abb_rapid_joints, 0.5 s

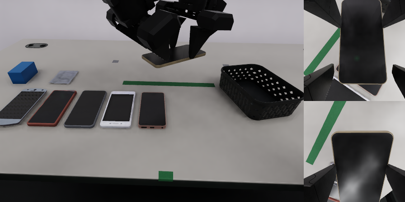R joints 35 127 105 -70 -9 94, 324 -52 146, -8 11 -99, -84 -54 1, 69. L joints -47 96 64 -24 6 11, 283 13 158, 28 -45 -85, -85 -53 0, 78. Camera -100 10 302, 81 1 -59, 2 -100 1
T_ROB_R: MoveAbsJ [35.2,126.6,105.5,-70.2,-8.9,93.9], vmax, fine, tool0;
T_ROB_R: g_MoveTo 69.4;
T_ROB_L: MoveAbsJ [-46.7,95.9,64.4,-23.7,5.5,11.1], vmax, fine, tool0;
T_ROB_L: g_MoveTo 78.3;

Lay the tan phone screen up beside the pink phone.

T_ROB_R: g_MoveTo 58.7;
T_ROB_L: MoveAbsJ [-47.0,98.3,64.7,-21.7,5.3,10.5], vmax, fine, tool0;
T_ROB_L: g_MoveTo 79.6;
